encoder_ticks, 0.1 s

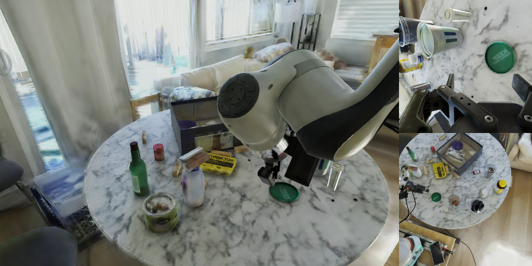R joints -8 0 32 -148 -54 121 54, 401 21 141, 13 -70 -71, -13 69 -71, 88. Camera 121 506 497, 70 -54 -46, -62 -79 -2
1960,2052,2414,362,1435,3423,2657,88

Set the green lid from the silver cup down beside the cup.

1960,2059,2414,370,1435,3419,2657,88
